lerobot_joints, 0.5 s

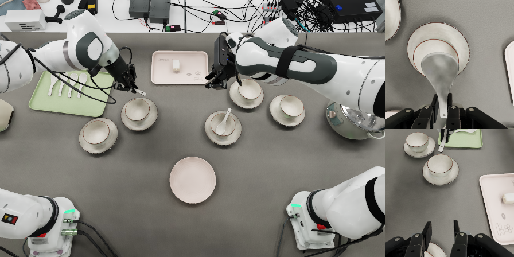R joints 33 2 2 -125 44 142 -82, 462 -96 283, 4 57 -82, 100 -6 1, 36. L joints -16 10 -9 -119 -25 127 -79, 483 210 203, -15 -32 -94, 93 -37 -3, 17. Camera -52 2 1039, 39 -4 -92, -3 -100 3
{"right_j1.pos": 33.3, "right_j2.pos": 2.3, "right_j3.pos": 1.9, "right_j4.pos": -124.6, "right_j5.pos": 44.3, "right_j6.pos": 142.1, "right_j7.pos": -82.0, "right_grip.pos": 40, "left_j1.pos": -16.5, "left_j2.pos": 10.1, "left_j3.pos": -9.4, "left_j4.pos": -119.2, "left_j5.pos": -24.5, "left_j6.pos": 126.8, "left_j7.pos": -79.1, "left_grip.pos": 19}

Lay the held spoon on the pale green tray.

{"right_j1.pos": 25.8, "right_j2.pos": -4.1, "right_j3.pos": -4.3, "right_j4.pos": -126.5, "right_j5.pos": 26.9, "right_j6.pos": 130.1, "right_j7.pos": -78.3, "right_grip.pos": 41, "left_j1.pos": -7.9, "left_j2.pos": 27.1, "left_j3.pos": -5.8, "left_j4.pos": -99.7, "left_j5.pos": -8.8, "left_j6.pos": 109.2, "left_j7.pos": -36.6, "left_grip.pos": 0}
